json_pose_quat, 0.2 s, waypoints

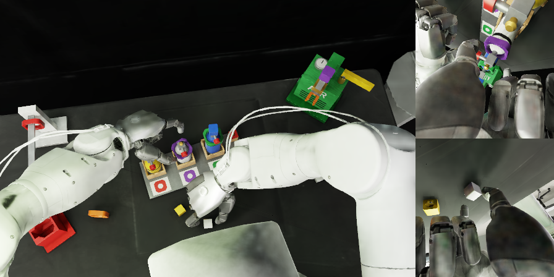R 292 3 35, -25 3 -97, -12 -99 0, 39, tips -55 -70 201, -51 -118 200, -27 -76 100, -7 -79 93, 14 -82 84. L 480 56 117, -19 -47 -86, 93 -35 -1, 66, tips -54 58 198, -53 136 199, -26 77 98, -6 78 94, 16 80 88. Camera 170 25 1028, 32 -6 -94, -18 -98 0
{"right": {"position": [0.292, 0.003, 0.035], "rotation": [0.005, -0.990, 0.061, 0.125], "gripper": 0.039, "thumb": [-0.055, -0.070, 0.201], "index": [-0.051, -0.118, 0.200], "middle": [-0.027, -0.076, 0.100], "ring": [-0.007, -0.079, 0.093], "little": [0.014, -0.082, 0.084]}, "left": {"position": [0.480, 0.056, 0.117], "rotation": [0.146, 0.793, 0.549, -0.220], "gripper": 0.066, "thumb": [-0.054, 0.058, 0.198], "index": [-0.053, 0.136, 0.199], "middle": [-0.026, 0.077, 0.098], "ring": [-0.006, 0.078, 0.094], "little": [0.016, 0.080, 0.088]}}

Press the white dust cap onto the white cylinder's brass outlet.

{"right": {"position": [0.289, 0.003, 0.023], "gripper": 0.042, "thumb": [-0.055, -0.071, 0.201], "little": [0.014, -0.082, 0.085]}, "left": {"gripper": 0.069, "index": [-0.053, 0.135, 0.199], "middle": [-0.026, 0.077, 0.099]}}
